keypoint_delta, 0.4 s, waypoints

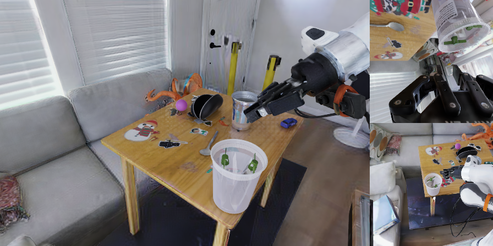R 146 224 402, -80 60 -7, -8 -22 -97, 27. Camera 429, 0 52 85, 100 -1 0

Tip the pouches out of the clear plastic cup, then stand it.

R488521497500501506499499497
